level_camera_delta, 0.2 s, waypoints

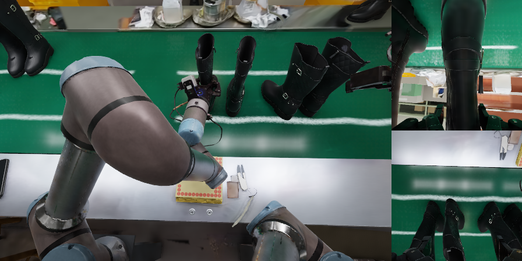R 365 331 286, -1 87 49, -100 -2 0, 88. L 31 597 571, 19 21 96, -98 5 19, 52. Camera 780, -2 88 48, 100 2 0

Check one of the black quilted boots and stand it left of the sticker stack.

L499500502500500500459
